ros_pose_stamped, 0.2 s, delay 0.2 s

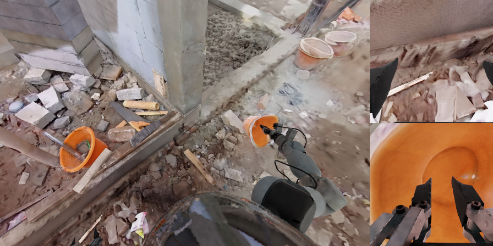R 218 -816 194, 74 -41 -53, -65 -64 -41, 22. L 418 341 280, 79 -20 -57, -25 -97 -1, 92. Camera 112 0 1235, 39 -36 -85, -67 -74 0
right_pose: {position: {x: 0.2178, y: -0.8164, z: 0.1936}, orientation: {x: -0.764, y: 0.425, z: -0.485, w: 0.001}}
right_gripper: {position: 0.0222}
left_pose: {position: {x: 0.4179, y: 0.3407, z: 0.2797}, orientation: {x: 0.880, y: -0.115, z: 0.458, w: 0.055}}
left_gripper: {position: 0.0922}

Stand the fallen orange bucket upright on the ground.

right_pose: {position: {x: 0.2579, y: -0.8115, z: 0.2064}, orientation: {x: -0.738, y: 0.456, z: -0.492, w: 0.068}}
right_gripper: {position: 0.0000}
